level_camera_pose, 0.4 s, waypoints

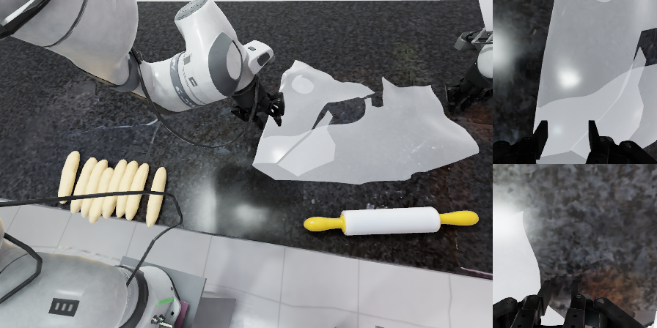R 499 696 481, 1 100 0, 100 -1 -10, 28. L -18 633 428, 34 94 -7, 93 -35 -13, 50. Camera 717, -11 89 44, 99 13 0
R625674370501600500600499490028 L495658357534594493593465487050

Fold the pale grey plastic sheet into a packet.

R624674370500600499600500490000 L495666356534594495593466487050
